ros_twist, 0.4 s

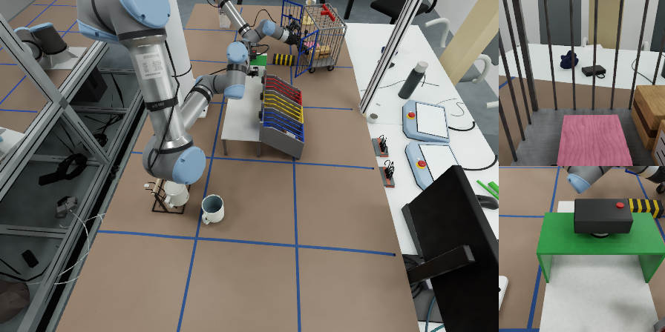R 337 -79 247, 1 64 -77, 100 -1 1, 81. L 702 486 81, 86 21 -47, 24 -97 0, 71. Camera 436 -1135 1007, -4 57 -82, 100 7 0

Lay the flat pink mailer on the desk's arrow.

right_twist: {linear: {x: 0.000, y: 0.000, z: 0.000}, angular: {x: 0.00, y: 0.00, z: 0.00}}
right_gripper: {position: 0.081}
left_twist: {linear: {x: -0.022, y: -0.007, z: 0.037}, angular: {x: -0.02, y: 0.00, z: 0.01}}
left_gripper: {position: 0.031}
